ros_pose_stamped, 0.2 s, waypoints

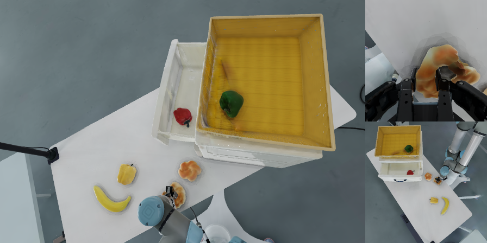R 272 187 16, 0 0 -100, 100 1 0, 33. Camera 349 -4 890, 31 18 -93, 5 -98 -17
pose: {position: {x: 0.2717, y: 0.1866, z: 0.0161}, orientation: {x: -0.702, y: -0.712, z: 0.000, w: 0.002}}
gripper: {position: 0.0331}

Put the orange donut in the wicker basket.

pose: {position: {x: 0.2717, y: 0.1866, z: 0.0160}, orientation: {x: -0.702, y: -0.712, z: 0.001, w: 0.002}}
gripper: {position: 0.0000}
